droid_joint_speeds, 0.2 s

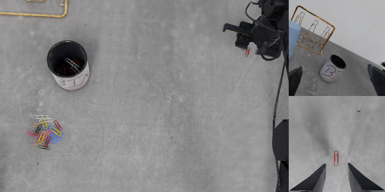R joints -2 146 136 -76 1 16, 505 -313 27, 4 -3 -100, -28 -96 1, 29. L joints 0 3 16 -17 14 -34, 220 254 220, 96 -25 -10, -15 -81 56, 88. Camera 154 -3 868, 27 -6 -96, 0 -100 6

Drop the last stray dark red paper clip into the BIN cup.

[0.01, 0.01, -0.24, 0.26, 0.01, 0.01, 0.66, 0.00, 0.00, 0.00, 0.00, 0.00, 0.00, 0.00]
